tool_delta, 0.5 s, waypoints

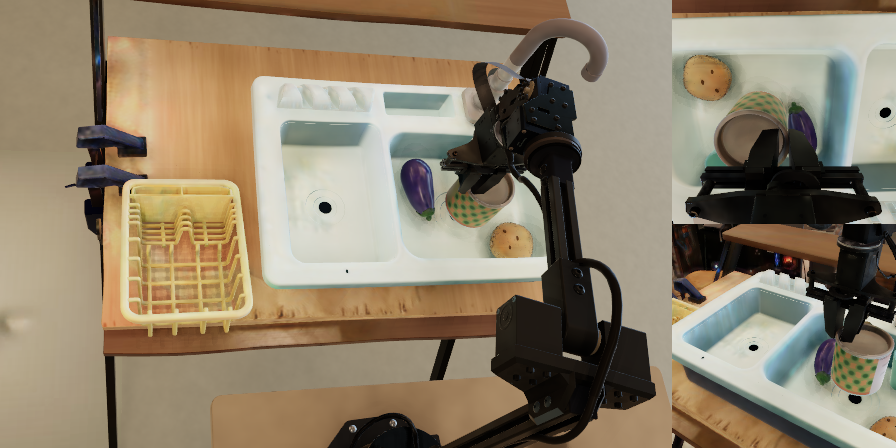R 320 626 345, -1 100 -4, -100 -1 -9, 9. Camera 757, 23 89 39, 97 -25 0

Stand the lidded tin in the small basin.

R500506480500498500491
